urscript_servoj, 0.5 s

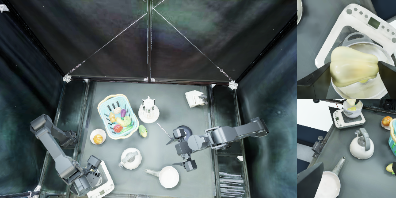R joints -1 70 80 -49 0 -1, -100 -130 308, -23 73 -64, 95 30 1, 86. L joints -36 82 70 -66 -4 -23, -208 271 145, -10 -18 -98, -89 45 0, 54. Camera -205 -24 1218, 38 1 -92, 2 -100 0
servoj([-0.0144, 1.2270, 1.3937, -0.8594, -0.0065, -0.0113]) # right
rq_move(0) # right
servoj([-0.6222, 1.4364, 1.2147, -1.1534, -0.0747, -0.3952]) # left
rq_move(94) # left

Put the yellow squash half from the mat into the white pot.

servoj([-0.7453, 1.4114, 1.1489, -1.1201, -0.0916, -0.4821]) # left
rq_move(215) # left
